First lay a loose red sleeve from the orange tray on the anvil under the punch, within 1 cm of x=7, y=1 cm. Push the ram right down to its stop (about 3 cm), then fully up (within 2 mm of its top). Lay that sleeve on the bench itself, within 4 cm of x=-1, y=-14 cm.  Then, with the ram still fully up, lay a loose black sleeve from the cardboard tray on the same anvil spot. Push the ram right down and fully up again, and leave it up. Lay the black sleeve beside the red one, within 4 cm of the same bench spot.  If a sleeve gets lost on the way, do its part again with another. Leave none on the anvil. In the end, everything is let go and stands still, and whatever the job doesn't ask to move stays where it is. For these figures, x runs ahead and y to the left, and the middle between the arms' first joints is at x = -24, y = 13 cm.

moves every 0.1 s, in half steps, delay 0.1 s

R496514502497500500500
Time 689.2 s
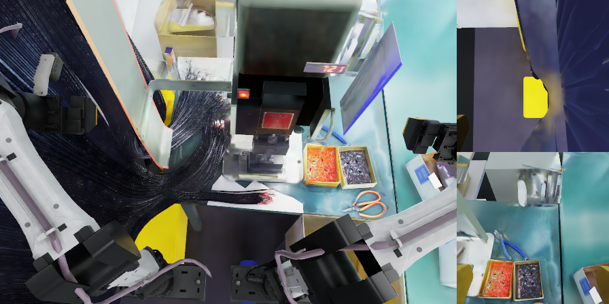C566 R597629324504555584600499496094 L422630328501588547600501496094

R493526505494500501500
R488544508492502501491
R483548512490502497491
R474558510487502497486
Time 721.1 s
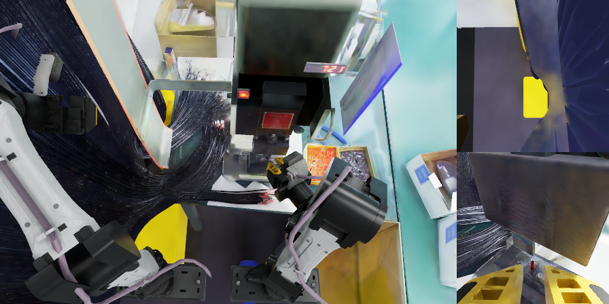C566 R528693331449520584586502552015 L422630328501588547600501496094

hold
hold
hold
hold
hold
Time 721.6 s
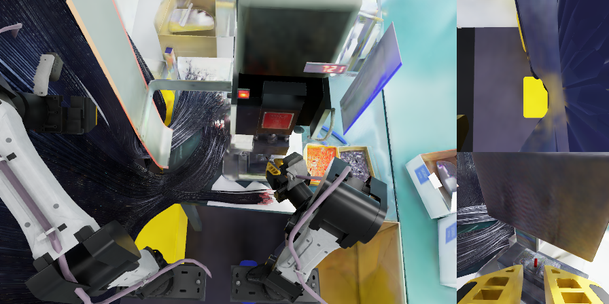C566 R527694330449521583585503552015 L422630328501588547600501496094

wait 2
R503500505500504497500
R504502511498508496500
R505506519497514495500
R507508526494518495500
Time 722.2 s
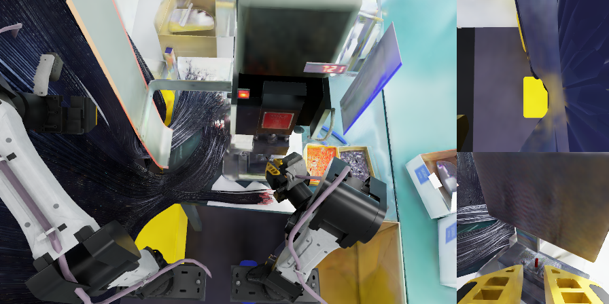C566 R527694331449521583585502552015 L422630328501588547600501496094

R506510528490522497500
R506512528490522497500
R506508525491520498500
R507506523494520498500
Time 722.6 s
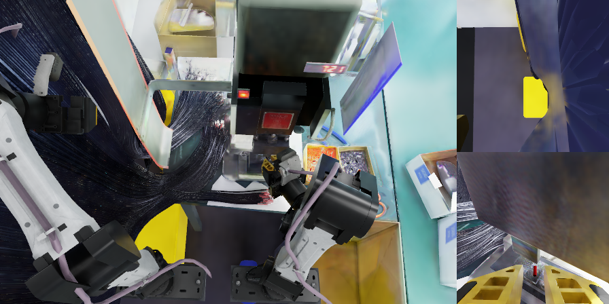C566 R525696334454526585588501547015 L422630328501588547600501496094

R505500519496516499500
R505500517498512499500
R504500511498510499500
R502500507498506499500
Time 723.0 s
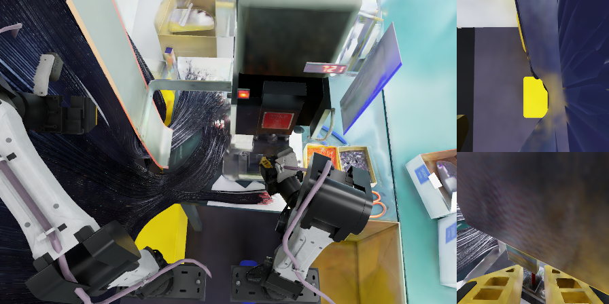C566 R525696335458528586590501544015 L422630328501588547600501496094

R503500505
R503502505
R502500504
R502502504
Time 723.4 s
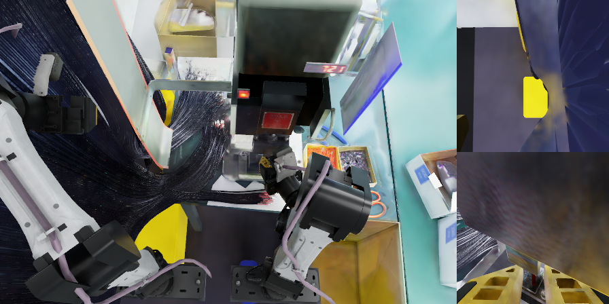C566 R524697336458529586590500543015 L422630328501588547600501496094

R502504504497504500500
R500506503
R500506503496504502485
R503502502497504500485
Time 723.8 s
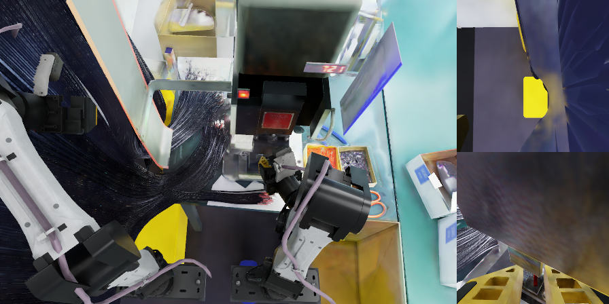C566 R524697336458529586590500544008 L422630328501588547600501496094

R505504504
R505502504
R505502504
R505502504
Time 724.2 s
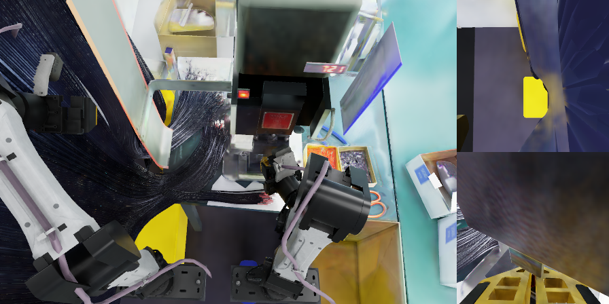C566 R524697336458529586590500544001 L422630328501588547600501496094

R504498501500500503499
R502494497502496504499
R502490491506492505499
R500486487509486505499
R499484479511480506499
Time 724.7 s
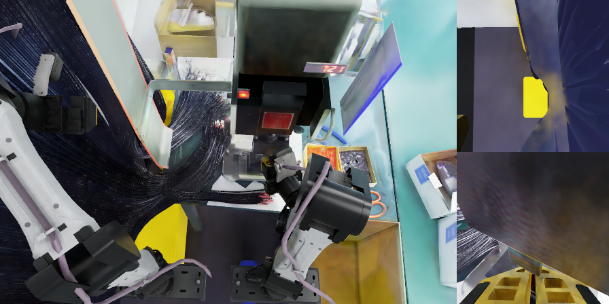C566 R524696335458528586590501544001 L422630328501588547600501496094

R497484472512476507499
R498484470513476506499
R495488471512478504499
R496490473510480503499
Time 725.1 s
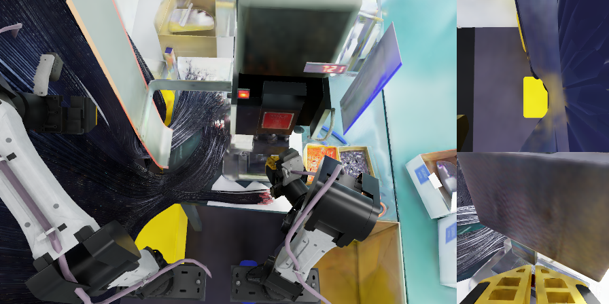C566 R526693333452523585587502549001 L422630328501588547600501496094

R494492475509482502499
R499496482506488502499
R506496489506494499499
R509498492506498499499
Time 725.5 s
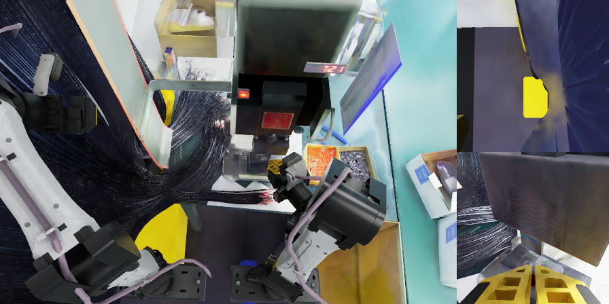C566 R527693330447520583585503553001 L422630328501588547600501496094

R508496493
R504498495
R499500494
R499500494
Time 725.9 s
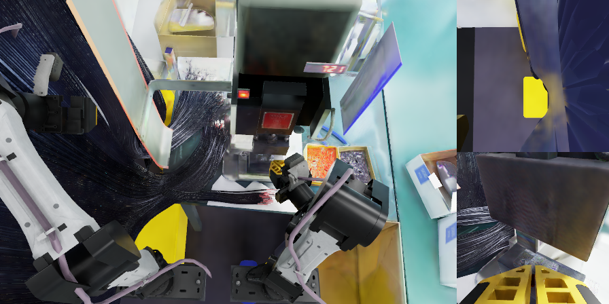C566 R528693330448519583585502552001 L422630328501588547600501496094

R499500494
R499500494
R498500496
hold
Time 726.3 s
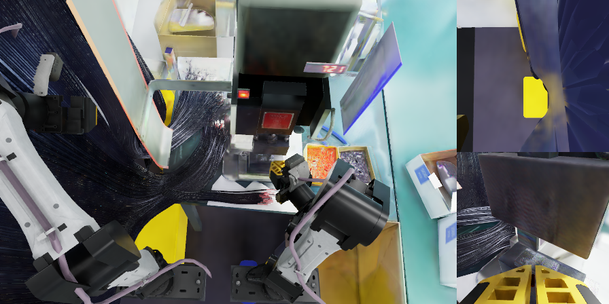C566 R528693329448519583585502553002 L422630328501588547600501496094

hold
hold
hold
hold
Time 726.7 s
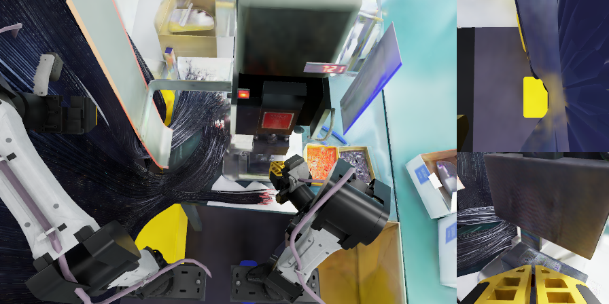C566 R528693329447518583584502554002 L422630328501588547600501496094

R508500499499502494499
R515500497500504487499
R528494497502508478499
R540488498502510471499
R549492496496514469499
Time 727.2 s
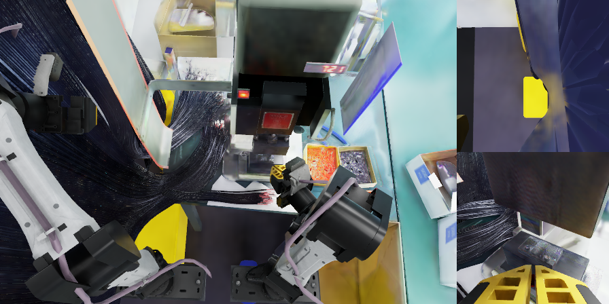C566 R529695326448524582585506552002 L422630328501588547600501496094

R558492498496514466499
R567498492490518464499
R574506487483520464499
R582516483477522464499
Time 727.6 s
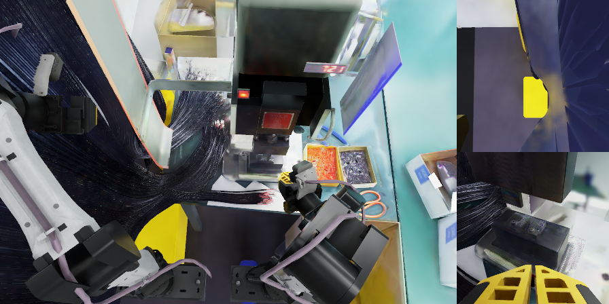C566 R535697322457538582590507544002 L422630328501588547600501496094

R589524481473522463499
R586538482472522468499
R583546482474522472499
R568544485475520480499
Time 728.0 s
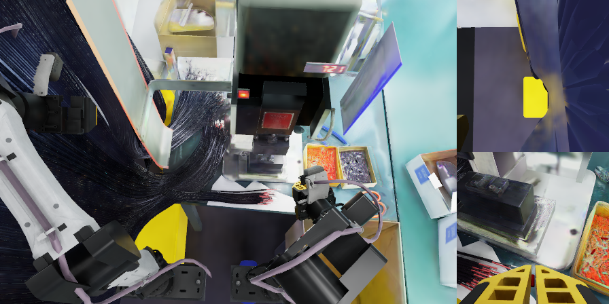C566 R547703318472555579595503532002 L422630328501588547600501496094

R556550484476520489499
R553548488478518493499
R546542490482516496499
R538536497488512496499
